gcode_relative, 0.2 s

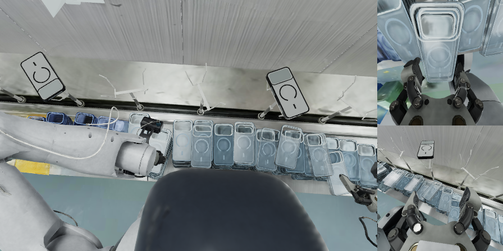R 255 -446 368, 87 37 -33, 39 -92 0, 102. L 262 157 197, 13 -5 -99, -19 -98 2, 80. Camera 179 25 1066, 23 2 -97, 8 -100 0

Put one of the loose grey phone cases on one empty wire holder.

T1 G91 G1 X9.7 Y32.8 Z-16.0 A-2.8 B10.2 C5.1 S99.8
T2 G91 G1 X9.9 Y4.7 Z27.7 A0.0 B-0.3 C-3.4 S69.8
